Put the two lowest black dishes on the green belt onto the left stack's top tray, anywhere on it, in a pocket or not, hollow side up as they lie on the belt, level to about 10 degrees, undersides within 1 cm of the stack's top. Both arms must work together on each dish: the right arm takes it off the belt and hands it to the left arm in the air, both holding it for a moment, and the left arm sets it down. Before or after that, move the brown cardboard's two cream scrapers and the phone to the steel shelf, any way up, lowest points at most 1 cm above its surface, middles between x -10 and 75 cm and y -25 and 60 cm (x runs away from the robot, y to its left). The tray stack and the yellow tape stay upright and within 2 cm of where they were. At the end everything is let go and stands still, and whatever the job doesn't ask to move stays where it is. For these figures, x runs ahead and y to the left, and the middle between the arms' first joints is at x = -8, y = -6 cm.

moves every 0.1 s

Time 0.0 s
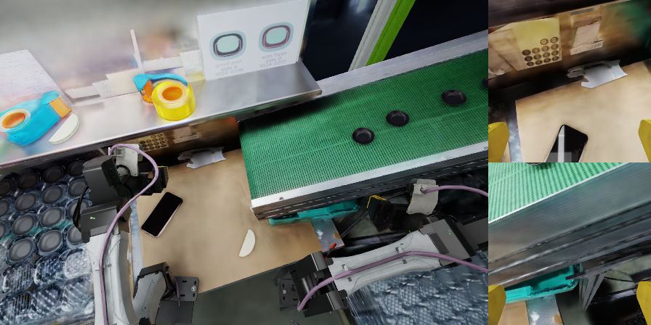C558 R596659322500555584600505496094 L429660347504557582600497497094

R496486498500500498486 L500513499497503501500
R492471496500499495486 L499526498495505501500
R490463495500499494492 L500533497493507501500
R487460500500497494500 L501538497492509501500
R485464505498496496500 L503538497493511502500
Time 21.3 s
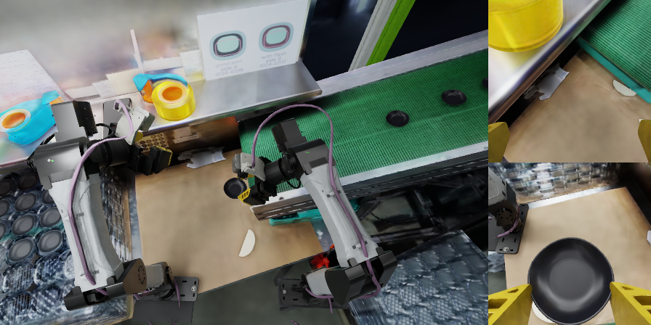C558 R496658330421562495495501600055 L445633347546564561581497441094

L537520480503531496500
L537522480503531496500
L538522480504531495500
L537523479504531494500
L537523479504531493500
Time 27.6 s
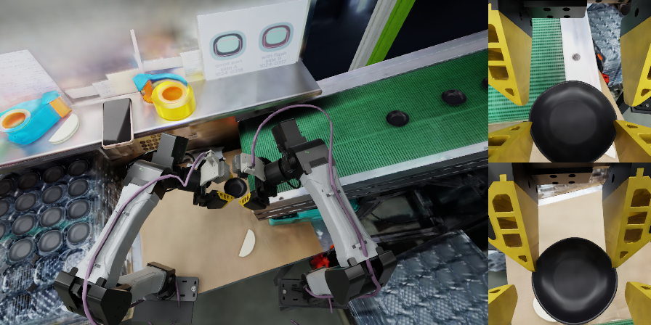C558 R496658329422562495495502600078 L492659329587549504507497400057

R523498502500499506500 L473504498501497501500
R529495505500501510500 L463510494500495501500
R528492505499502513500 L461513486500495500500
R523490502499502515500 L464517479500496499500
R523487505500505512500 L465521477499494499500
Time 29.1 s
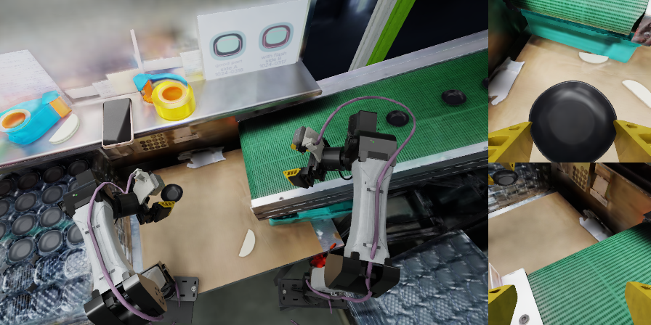C558 R530646345421552532533492594078 L445671331568554549558500418057

R537497519499515496500 L470494504502487496500
R539498519499516496500 L468494502502487495500
R540499518499516496500 L467495500502486495500
R540498518499515496500 L467496500502486495500
R540497518499515496500 L467495499502487495500
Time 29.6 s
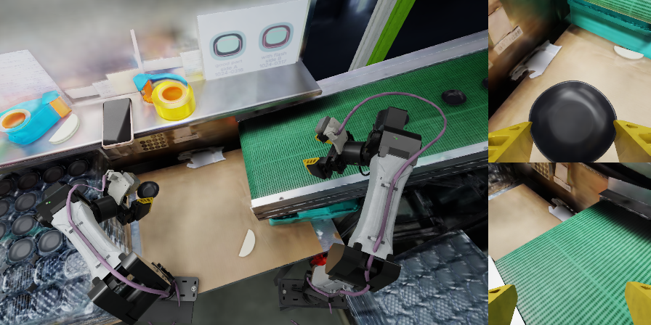C558 R545644352430554547550490586078 L428670332556554563574502433057

R540498518499515496500 L466494498502487495500
R542498517499515496500 L462494497502485495500
R530499512499511497500 L478495498502490495500
R531498513499511497500 L478495497503491495500
R533498513499512497500 L473494496503490495500
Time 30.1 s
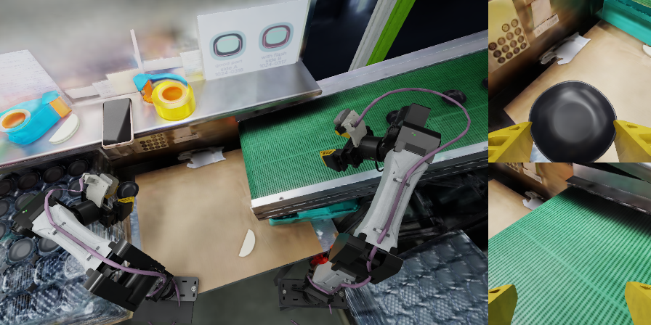C558 R557644357439556556561489578078 L413669331544554572585502447057

R540496516500514496500 L462493495503487495500
R533498512499513497500 L473494496503490495500
R533498512499512497500 L475494495503491496500
R536498513499513497500 L472494493504490496500
R542497516500514496500 L463494491504488496500
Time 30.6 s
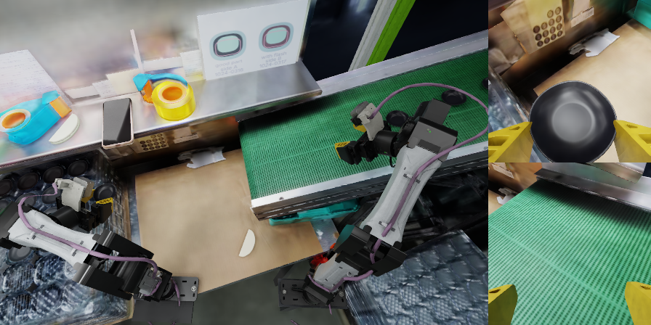C558 R568642361448558563570487570078 L400668329533553578592502460057

R536499512500513497500 L472495494504491495500
R535499512500513497500 L473496493504492496500
R537497512500513497500 L470495492504491496500
R544496515500515496500 L463495488504488496500
R537498513500512497500 L472497492504491496500
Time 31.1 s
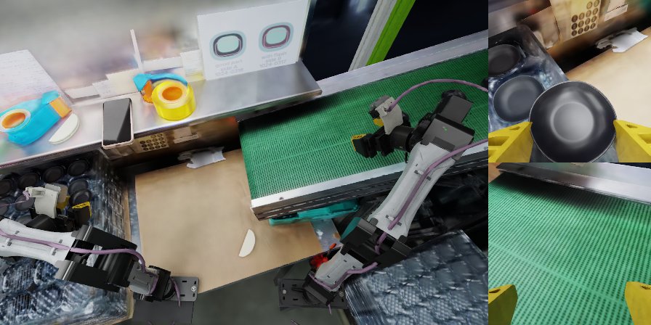C558 R582641366460559570580484558078 L383668324520553583597502475057

R537500512500513497500 L473499491504491496500
R538499512500513497500 L469500490504491496500
R545497513501515496500 L461501486504488496500
R538498511501513496500 L470501490504491496500
R541499511501514497500 L474504491504492496500
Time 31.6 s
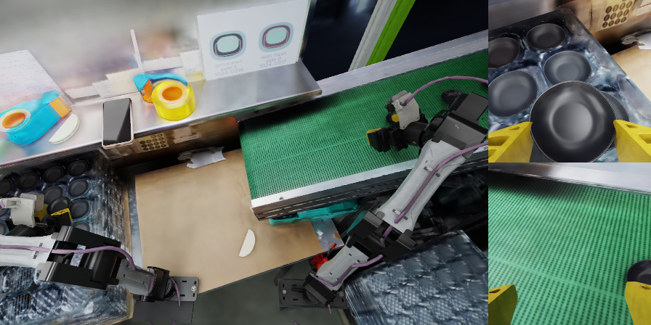C558 R594641369471560574586483548078 L370669319510553584599501487057

R543498512501515497500 L476506492504493497500
R547496514502516496500 L473508490505492497500
R538499510501513497500 L480507493505494497500
R533499508501512497500 L487506497504496497500
R530498507501511497500 L493505500504497498500
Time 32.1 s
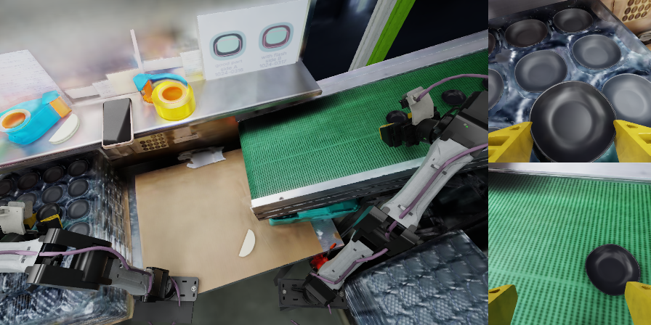C558 R604641373481560577591481538078 L363672316505552585600501494057

R530497507502511497500 L495505501504498497500
R529498507502510497500 L497507500504498497500
R526499505501509497500 L499508500504498496500
R525498505502508497500 L499509500504498495500
R523498505502508497500 L500508500504498495500
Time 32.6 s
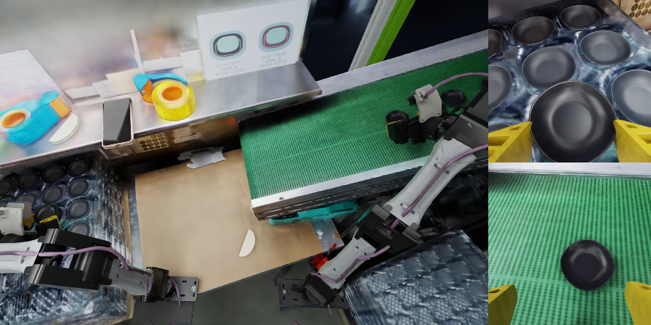C558 R611641374488560579593479530078 L361673316502552585600504495057

R522498504502507498500 L500508500504498495500
R522498504501507498500 L501509500504498494500
R521499504501507498500 L501508501504499494500
R517500502500506498500 L502507501504499494500
R513501500500505499500 L502506501504499494500
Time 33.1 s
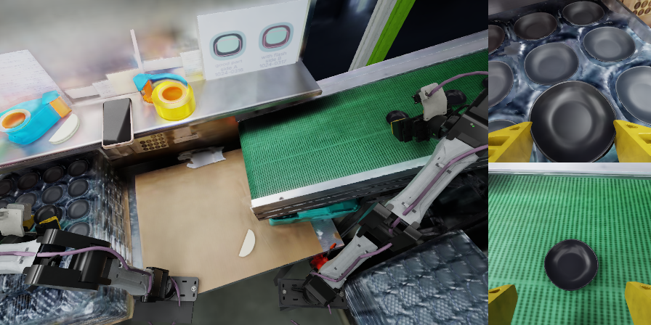C558 R615641376492559580594477526078 L360675315502552585600504496057

R512500500500504499500 L503505501504499495500
R511500500500504499500 L503505501504499495500
R511500500500504499500 L503505501504499495500
R510501499500504499500 L503503501504499495500
R509501500500504499500 L502502502503500497500
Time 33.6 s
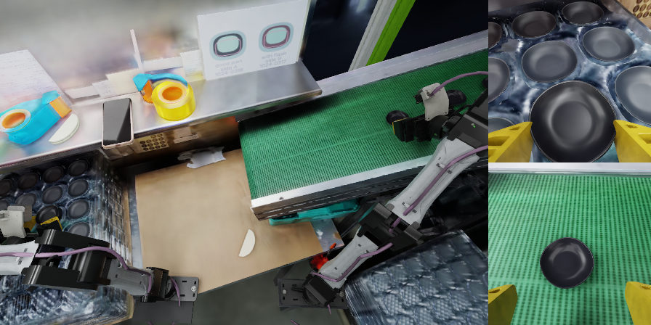C558 R616641375493559580594477525078 L360676315503550587600500497057

R507501501
R504499501
R501497500
hold
R499498499
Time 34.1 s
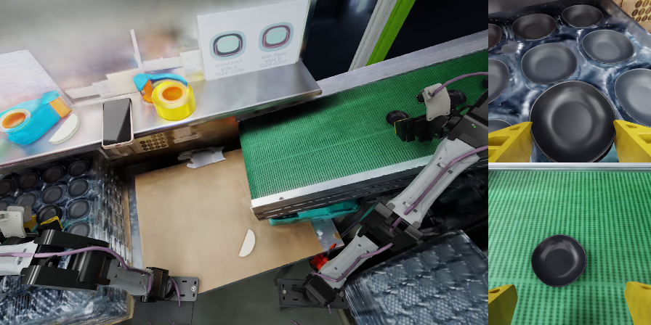C558 R618642376495560580595477523078 L361676316503549587600500497057

R499498499
R498497499
R498496498
R498496498
R498496498
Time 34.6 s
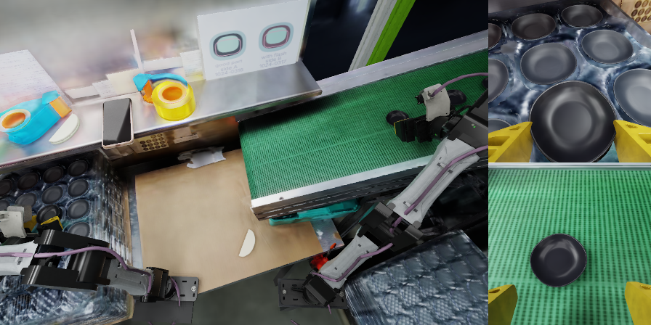C558 R618642376495560580595477523078 L361676316503549587600499497057

R498495498
R498496499
R499498499
R499498500
hold
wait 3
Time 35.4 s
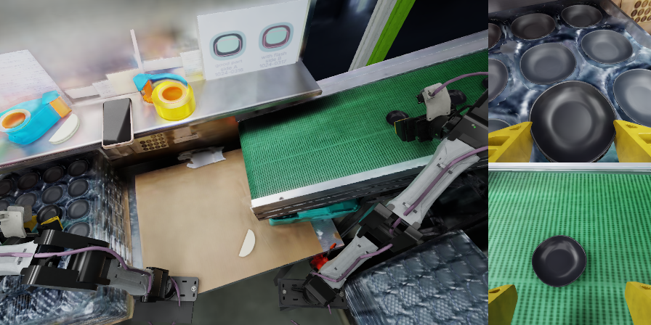C558 R618641375496559581594476522078 L361676316503549587600499497057

hold
hold
R500502500
R500503500
R500503500
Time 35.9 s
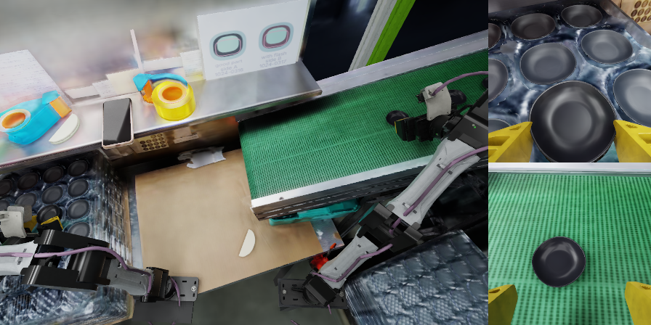C558 R617640375496559581594475522078 L361676316503549587600499497057

R500503500
R500503500
R500503500 L500500499500500500522
R500503500 L500500499500500500522
R500503500 L500500500500500500515
R500502500
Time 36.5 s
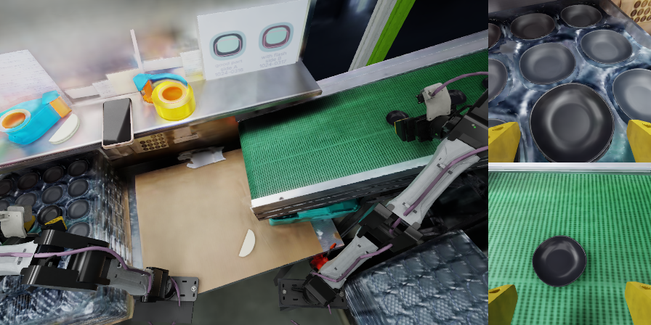C558 R617641375496559581594476522078 L361676316503549587600499497078

hold
hold
L502486496
L505473492498500500500
L517468498496500501500
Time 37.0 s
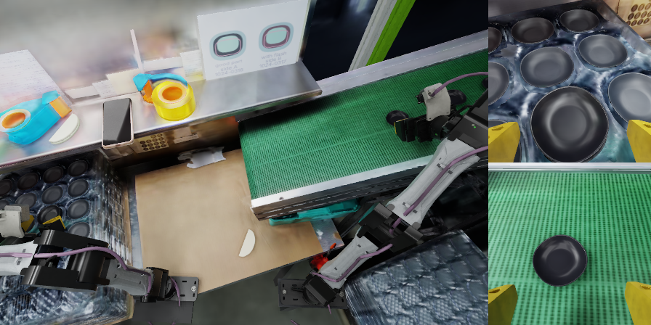C558 R617641375496559580595476522078 L361672315504549587600499497078

L529470505493501502500
L531482507493501500500
L536486511492501501500
L537493513491500500500
L541497517489500500500
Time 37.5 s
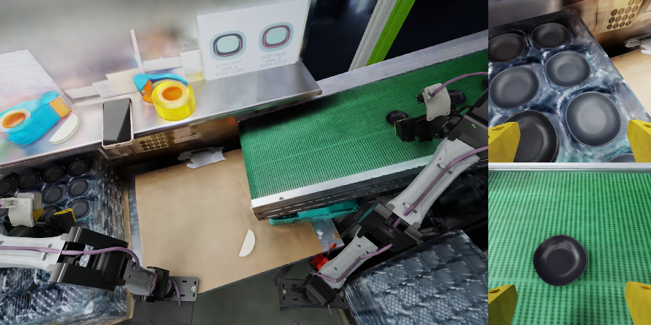C558 R617641375496559580595476522078 L374666319507555583600498493078

L529495513491499502500
L527497511491497504500
L527501511491497504500
L532503514490497504500
L523499511493497505500
